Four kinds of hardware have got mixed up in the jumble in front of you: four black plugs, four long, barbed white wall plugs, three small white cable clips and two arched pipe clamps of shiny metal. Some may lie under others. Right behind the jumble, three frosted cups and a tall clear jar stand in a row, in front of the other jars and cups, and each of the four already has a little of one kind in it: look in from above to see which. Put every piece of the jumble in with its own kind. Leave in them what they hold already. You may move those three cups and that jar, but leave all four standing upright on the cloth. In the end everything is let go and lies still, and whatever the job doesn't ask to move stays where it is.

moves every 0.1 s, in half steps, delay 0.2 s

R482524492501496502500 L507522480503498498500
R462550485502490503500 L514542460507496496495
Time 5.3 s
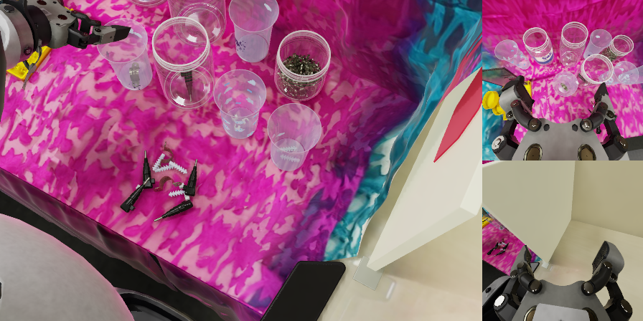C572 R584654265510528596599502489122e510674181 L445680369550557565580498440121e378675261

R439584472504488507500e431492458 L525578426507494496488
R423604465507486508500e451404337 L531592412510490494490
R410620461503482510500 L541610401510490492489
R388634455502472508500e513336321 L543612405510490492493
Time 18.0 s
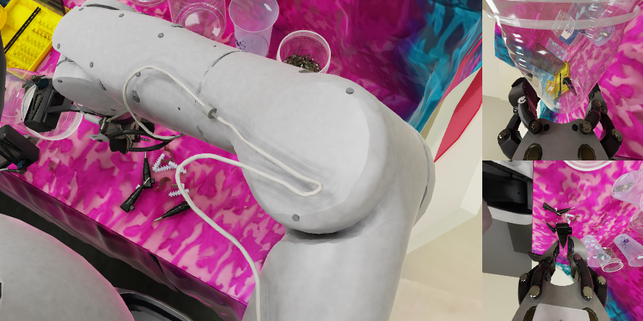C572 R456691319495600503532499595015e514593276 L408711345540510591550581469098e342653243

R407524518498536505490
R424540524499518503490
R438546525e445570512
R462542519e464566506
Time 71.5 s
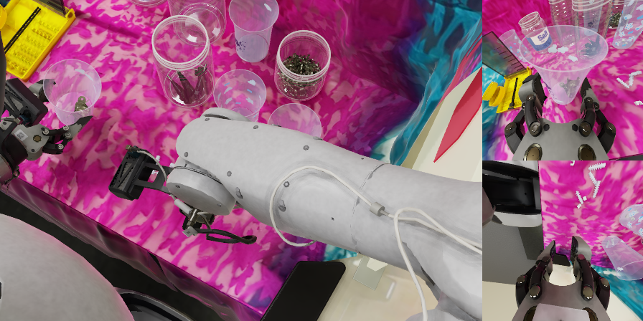C572 R493708290491600502538502592029e551600253 L435713352559529575576511436069e351661248

R582520466497504486500e535516455 L565534580504490479490
R538512479497504495500 L547540556506492490490
R513506490 L535534542506494494490
R501502497 L520522528504498495490
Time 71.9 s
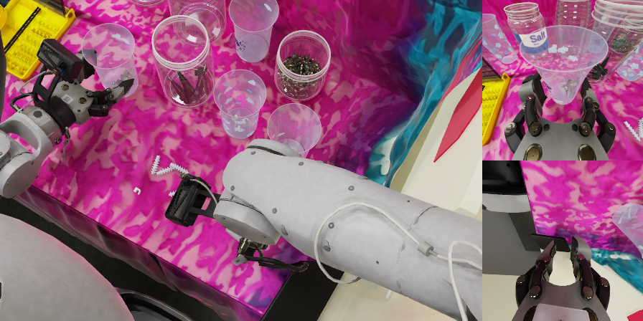C572 R506712285500600500540500592029e556601247 L446720366558522579580500441069e365672259

L513516516
L506508506
L505504502
hold
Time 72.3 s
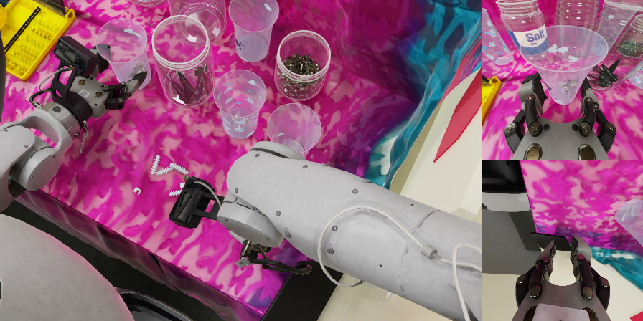C572 R506712285500600500540500592029e556601247 L448723369558520579581500441069e370674262

hold
hold
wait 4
R502502508512510505506 L501500497498500501514
R504506519524522510506 L499500498498500501510
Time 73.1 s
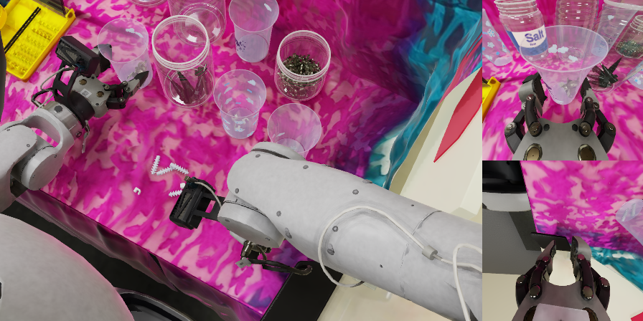C572 R506712285500600500540500592029e557602245 L449723370558520579581500441069e370674263

R505510522534538516512 L499500498500500500518
R507512528543546520509 L498498501502500499511
R510514526544548521513 L489496488500500500507
R509516525544550521509e524568425 L478492473
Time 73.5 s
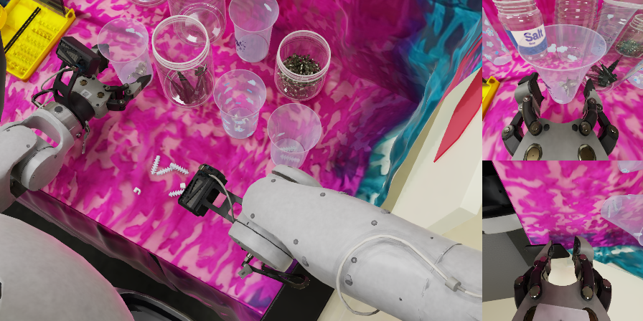C572 R508713293493595532566480573043e562608235 L449723369558520579581500441088e368673261

R509516525544550521514e515578432 L457482448492500507500
R504516523543550524510 L442474434486500512500
R505518525543548524514 L435454440475518525500
R508520527545548523509 L433444453465534536500
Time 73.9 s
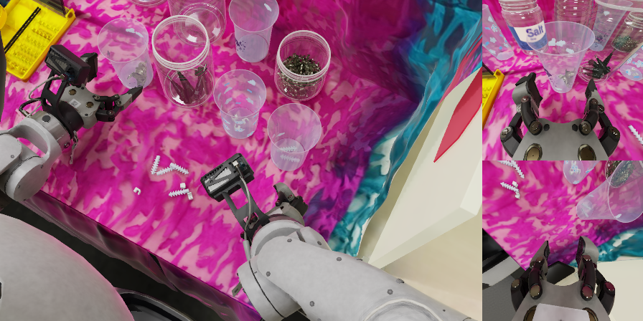C572 R510715301497576565590473535060e564623223 L441721357559532574578499438088e357667257

R510522526544550521514 L442436475475542541495
R506524524542550522510 L457452476480546543495
R501526527543548524514e430642436 L468468479489550545488
R504524528545550523509e402650422 L476476481496552546490
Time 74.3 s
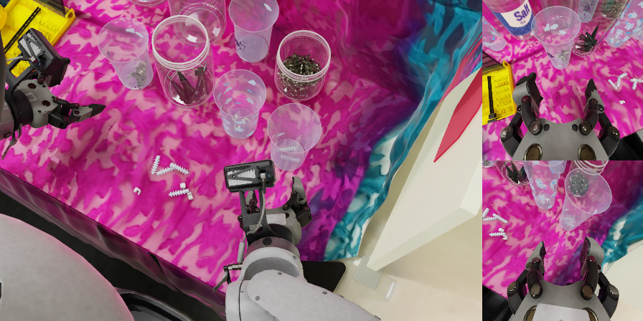C572 R513716308512553584598481498074e559640216 L431713350563561548559503419085e342658261

R507526517535546522510 L485484481498552545484
R502528508524536519506 L491488480499552544488
R497514506512518509500 L495492478499552544482
R495508503502506503500 L496494477501554543487
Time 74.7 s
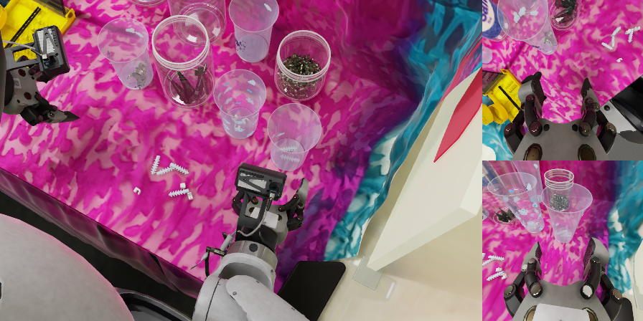C572 R515719314533532589594498466087e546661207 L427711344552582522521512403066e335649279

Re489508488 L497496479501554543482
Re489508485 L497496479501552543488
L500496479501554543482
L500498479501554543487
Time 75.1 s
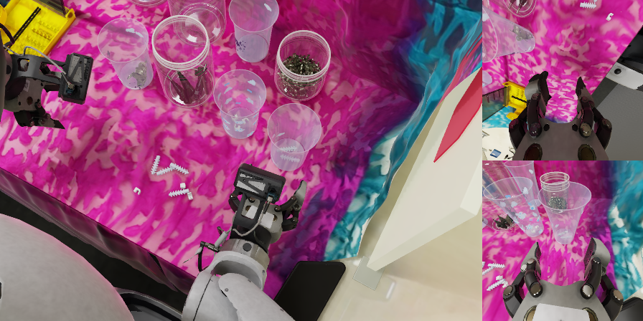C572 R515720314534531589593500464087e541665205 L425711338527596505478511403044e340646296

L505496484501542534487e544478574
L506496485500532525492e530446579
L496498497503518514500
Re493504488 L498498505502506503500
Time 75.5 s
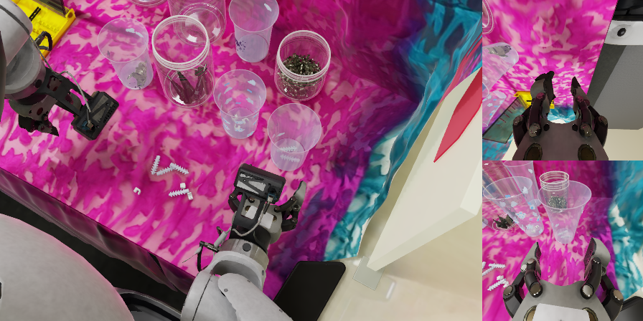C572 R514720314534531589593500464087e540666204 L424711332502600499447500415027e348645308

Re493504488
hold
hold
hold
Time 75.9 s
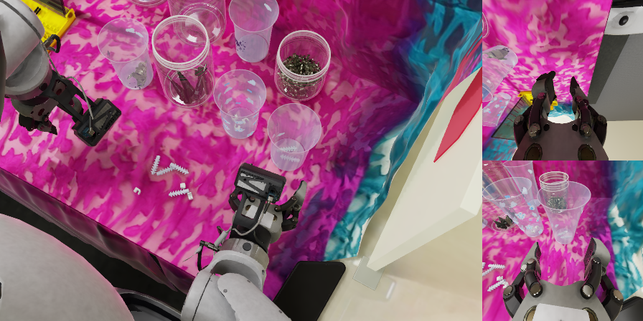C572 R515720314535531588593500464087e539666203 L424711333500600500445500417026e349641313

hold
hold
hold
hold
hold
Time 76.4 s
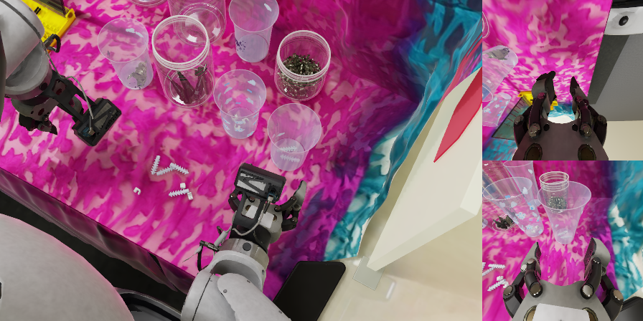C572 R515720314534531589593500464087e538667204 L424711333500600500445500417026e349641313

R510510522510498497500
R518518545520498491500
R528524555514502492500
R524522560505502497500
R522508552e474516524
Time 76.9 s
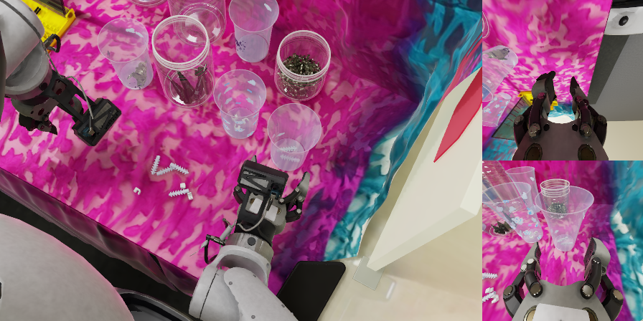C572 R518724322534522591594500465087e535670207 L424711333500600500445500417026e349641313

R516502537e479512512
R508504514501502502460
R502502503500500500460
R500500500500500500460
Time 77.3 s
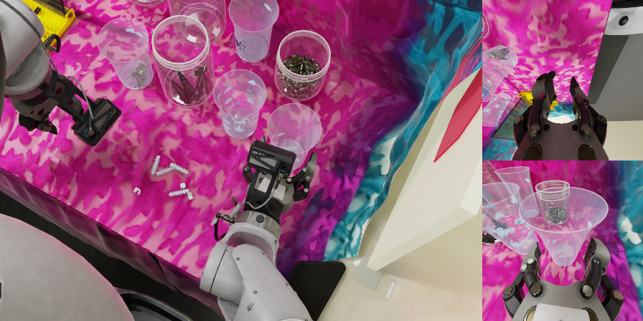C572 R520724329535521591593500464072e532672210 L424711333500600500445500417026e349641313

R500500500500500500460
R502500499500500500460
R502500499500500500460
hold
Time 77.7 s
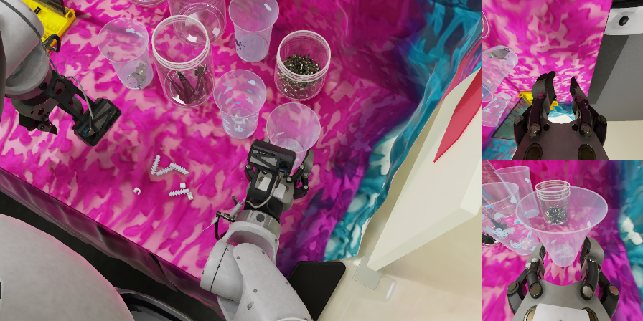C572 R520724329535521592594500465070e532672210 L424711333500600500445500417026e349641313

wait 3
R496488489
R491478475
R475458438488492500490
R465444405478486498490 Le499472519
R472440388483486473490e547454416 L527504492e521484530
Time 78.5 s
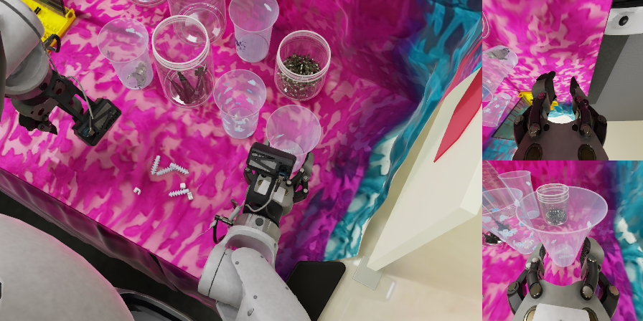C572 R518720323534524591594499465070e535669205 L424711333500600500445500417026e350641314

R484448381485488449490e497476387 L551508490504498503500
R494474382482498439490 L595514473
R507480384481504428490e438498381 L618518466499496498500
R519488391479514420490e424508400 L629520465499496498494
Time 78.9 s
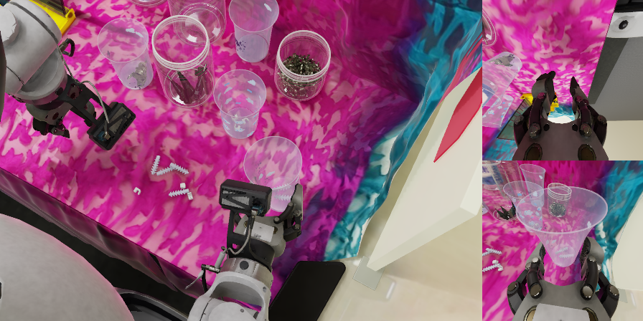C572 R514710302534524591591467475070e537664188 L437713329500600500447500415026e362642319

R527496396475524413490e405514411 L627522468500498500494e623506537
R527498409479526420490e394518424 L621534471503498501494e622508521
R529502420481528428490e389518432 L615546473503496501500
R522506442485522453490e412510448 L586552477
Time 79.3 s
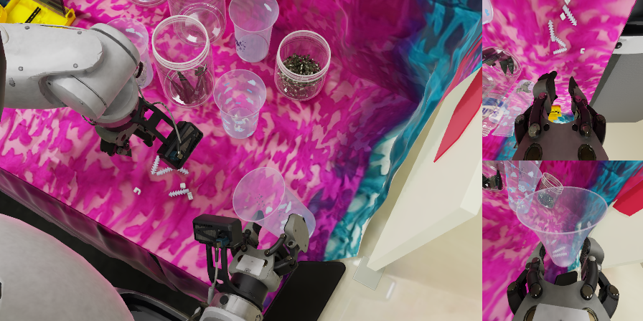C572 R517708290549516586568432474070e526665176 L463719323500600500450500414019e383648322

R510510465491514480490e440504467 L562552484
R502506487496506497490 L528532496e535488506
L507512496e512482514
L499500510
